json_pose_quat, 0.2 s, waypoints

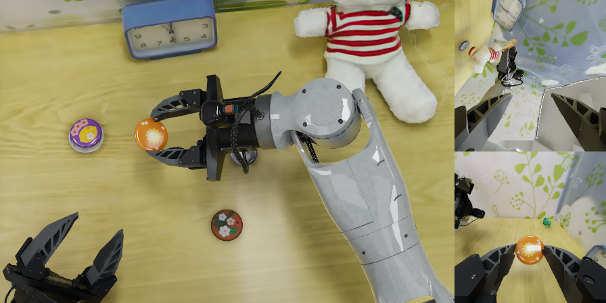R 407 33 128, 11 94 -33, 99 -10 5, 49. L 264 119 192, 66 -66 37, 20 62 76, 69. Camera 97 -34 1047, 29 -3 -96, -11 -99 0
{"right": {"position": [0.407, 0.033, 0.128], "rotation": [0.372, -0.598, -0.557, -0.441], "gripper": 0.049}, "left": {"position": [0.264, 0.119, 0.192], "rotation": [0.824, 0.429, 0.364, 0.068], "gripper": 0.069}}

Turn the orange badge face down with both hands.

{"right": {"position": [0.391, 0.031, 0.191], "rotation": [0.431, -0.528, -0.509, -0.525], "gripper": 0.039}, "left": {"position": [0.306, 0.112, 0.204], "rotation": [0.826, 0.445, 0.333, 0.097]}}
